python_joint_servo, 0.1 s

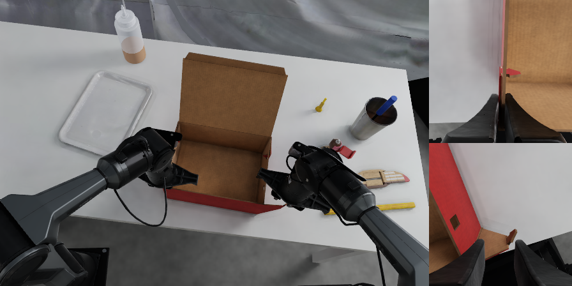R joints 24 87 -55 0 62 54, 219 -153 124, 3 2 -100, -34 -94 -3, 26. L joints -38 90 -58 -1 62 -34, 223 131 94, 4 0 -100, -2 -100 0, 5. Camera -2 14 851, 42 2 -91, 14 -99 5
right.servo_j([0.413, 1.526, -0.959, 0.007, 1.081, 0.941])
right.gripper.move(0.026)
left.servo_j([-0.664, 1.572, -1.009, -0.024, 1.075, -0.600])
left.gripper.move(0.005)

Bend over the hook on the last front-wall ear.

right.servo_j([0.397, 1.530, -0.952, -0.008, 1.088, 1.016])
right.gripper.move(0.027)
left.gripper.move(0.000)
